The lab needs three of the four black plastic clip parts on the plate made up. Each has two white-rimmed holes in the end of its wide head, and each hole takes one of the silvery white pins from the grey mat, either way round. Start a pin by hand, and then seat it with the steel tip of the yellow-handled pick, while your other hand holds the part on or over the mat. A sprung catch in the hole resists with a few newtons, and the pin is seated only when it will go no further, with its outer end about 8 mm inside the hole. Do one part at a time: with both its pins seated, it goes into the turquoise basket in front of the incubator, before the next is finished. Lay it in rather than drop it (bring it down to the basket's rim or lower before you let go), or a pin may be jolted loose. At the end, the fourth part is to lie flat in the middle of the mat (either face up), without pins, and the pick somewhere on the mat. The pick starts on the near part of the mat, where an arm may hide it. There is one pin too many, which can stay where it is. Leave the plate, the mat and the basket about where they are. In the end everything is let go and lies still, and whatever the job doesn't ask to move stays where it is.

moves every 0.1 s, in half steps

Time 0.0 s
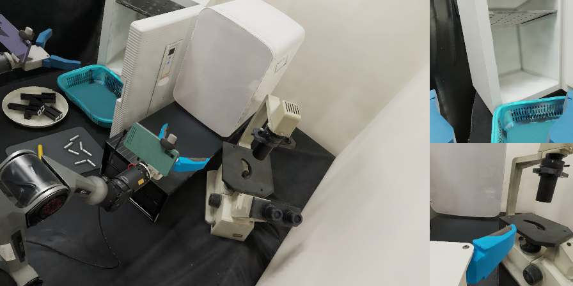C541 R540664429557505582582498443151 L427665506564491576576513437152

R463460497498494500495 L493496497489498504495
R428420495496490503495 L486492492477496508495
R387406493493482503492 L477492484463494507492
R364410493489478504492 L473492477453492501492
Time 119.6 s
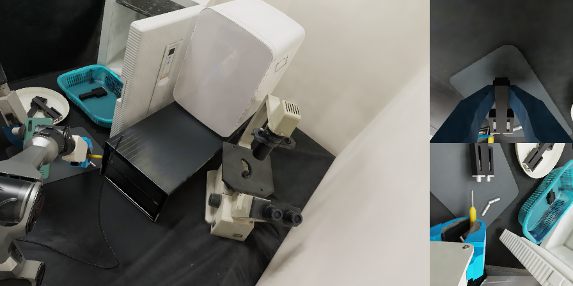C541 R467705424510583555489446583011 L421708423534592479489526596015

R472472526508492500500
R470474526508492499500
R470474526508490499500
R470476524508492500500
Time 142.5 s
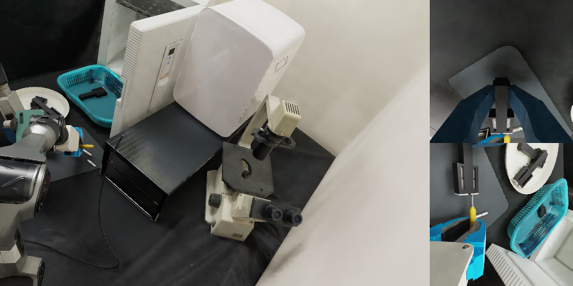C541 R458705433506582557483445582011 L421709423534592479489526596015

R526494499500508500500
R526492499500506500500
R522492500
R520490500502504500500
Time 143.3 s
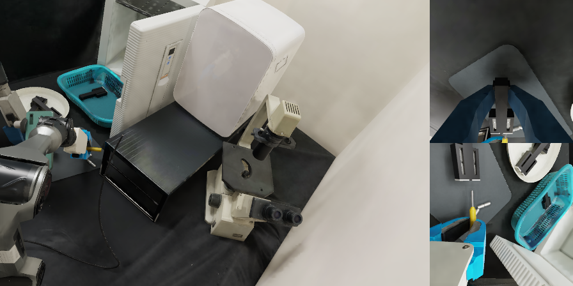C541 R465706432509583556487446583011 L421709423534592479489526596015

R501488504
R500488502
R501488504
R500488502
R500488502
R500488502
R501488504
R501488504
R501490504
R501490504
R501488504
R501488504 L488484510502500498500
R501490504 L478470523505498495500
R490494490498500498500 L485446560512492490500
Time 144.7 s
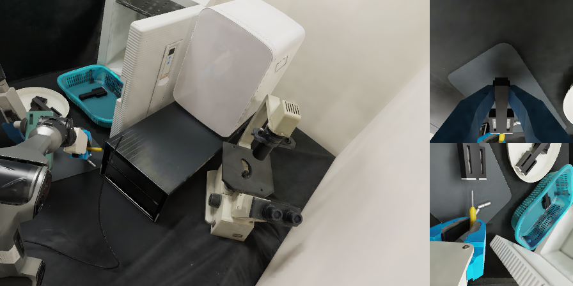C541 R465706432509583556487446583011 L420705426537591482488524596015

R477496474493496497500 L495432591520486486500
R460502449468484494500 L531444612517478495500
R446508431447470488500 L561464619511474504500
R442514419430458487500 L579484617506464511500
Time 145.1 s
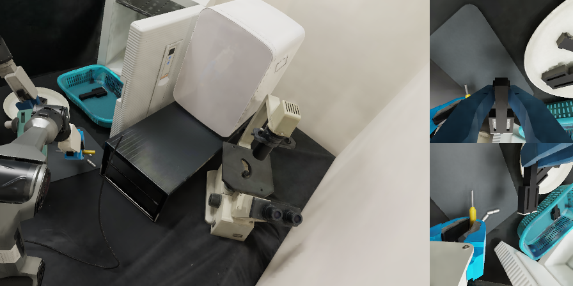C541 R460705425508591541477461589011 L427696443542591494478517596015

R438522412423450490500 L586496612503458516500
R442530411434454494500 L586498610507452513500
R445532415447460498500 L586496610510446510500
R457538437465476498500 L584496610511444506500
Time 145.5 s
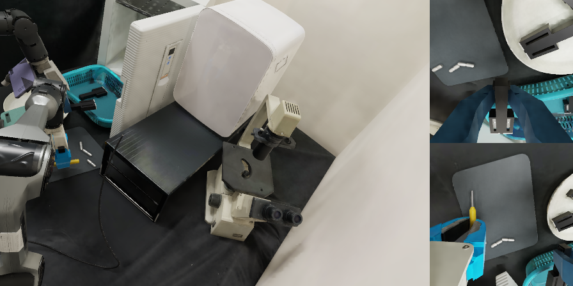C541 R451709413505599510455493589011 L443694461537593508454511588015

R470540461477486498500 L585494614515444501500
R484536481490496500500 L587502618513450495500
R492530491 L588508620515454493500
R493522495 L575548604510468498500
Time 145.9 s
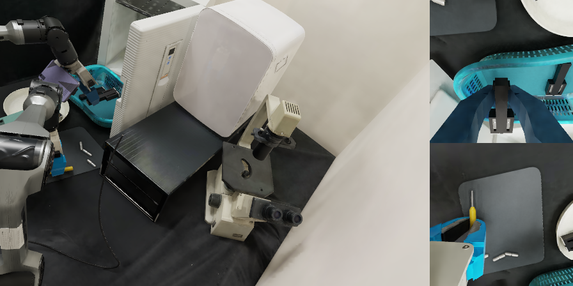C541 R449714410505600504452498588011 L459695478535591523433507574015

R495518497 L562582588503480506500
R495512497 L536594558500490510500
R495508495 L517590537498494511500
R495506495 L502566522498496509500
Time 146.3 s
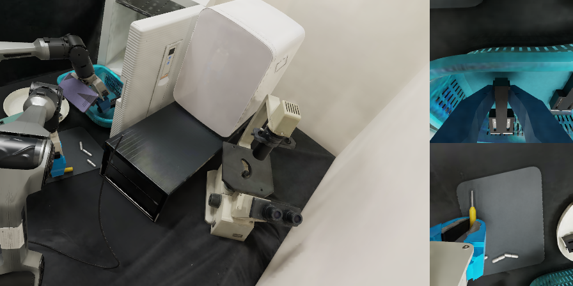C541 R449715410505600505452498588011 L465710486529593523429505570015

R495506495 L505542517
R495506495 L507522517
R497506494 L507510515
R497506494 L503506514
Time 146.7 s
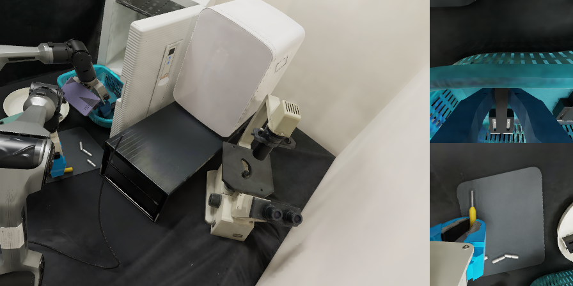C541 R449715410505600504452498588011 L466714487528593522428505570015

R497504496 L500506512
R497504496 L500506510
R498502498 L498506511
R498502498 L498506511
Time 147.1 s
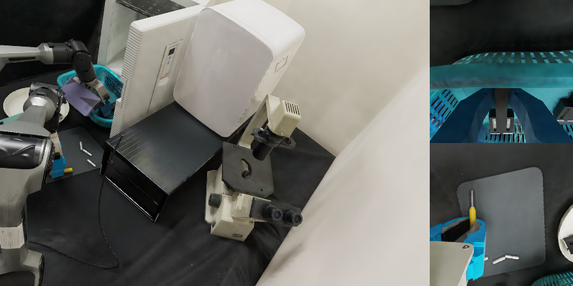C541 R449715409505600504452499588011 L466714487528593522428505570015

R496502499 L498504509
R496502499 L498506509
R498502498 L498506511
L498504511
L498504509
L498502511
L498504509
L498502509
R498502498500500500514 L498502511503498504522
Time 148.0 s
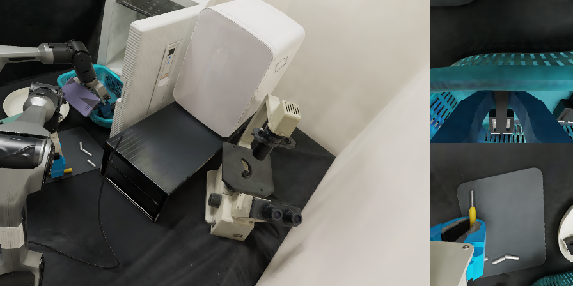C541 R449716409505600504452499588013 L466714487529593522428505570019

R498502498500500500506 L498502511502498502522
L497504507502498502512
L493510505
L491510506
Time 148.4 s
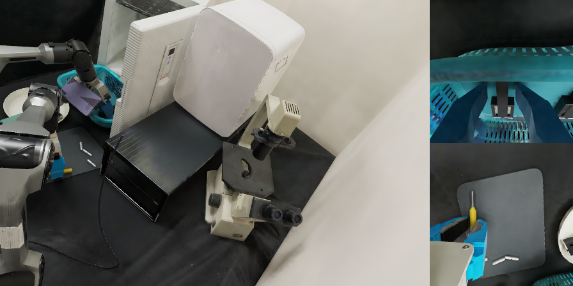C541 R448716409505600504452499588017 L467713487529593523429505570035

L493510505
L493510505
R500484500 L488488502
R500470500 L485466499504498499500
R516454519506510501500 L466420490509502496500
R530444539513522504500 L446380484513506493500
R538450550514542508500 L415398480520530506500
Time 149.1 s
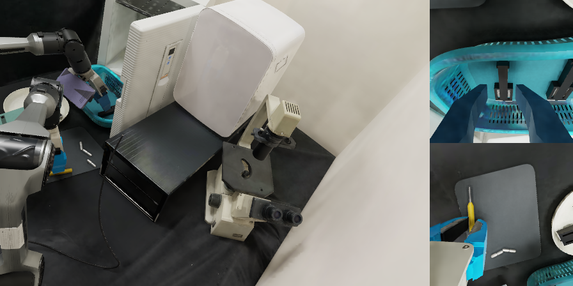C541 R450711413504600507457495590017 L463700484533591526431505572035

R547462552512558510500 L390434480524550522500
R544474549509570513500 L378482480527572538500
R540486541505572513500 L380508480529582545500
R540490539503574516500 L386518481529588547500
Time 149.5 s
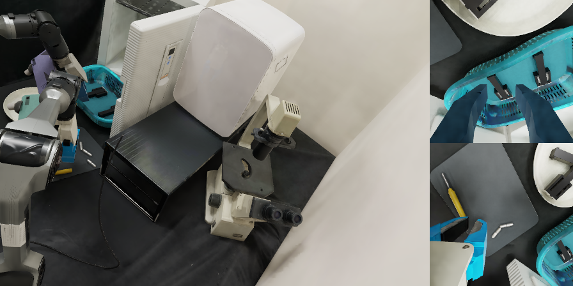C541 R456707421501599512492488599017 L446693480529592526465485592035

R540490539503574516500 L388520480529592545500
R541490543503572518500 L385524483527592546500
R543490545503572518500 L383526484523592545500
R546498548503558514500 L381532482516578540500
